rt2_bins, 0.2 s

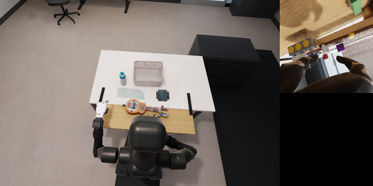R 390 -114 92, 82 -19 -53, 40 86 31, 31, tips -16 93 168, -16 147 178, -33 104 137, -39 104 115, -53 104 115. L 419 341 179, 51 -42 -75, 82 -2 57, 55, tips 41 99 150, 42 175 146, 50 116 106, 63 116 91, 86 113 82. Camera -88 29 1286, 52 3 -86, 8 -100 2

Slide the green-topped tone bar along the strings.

0 132 112 136 147 138 112 112 128 128 128 128 128 128 128 128 128 128 128 128 128 128 128 128 128 128 128 128 128 1 128 128 128 128 128 128 128 128 128 128 128 128 128 128 128
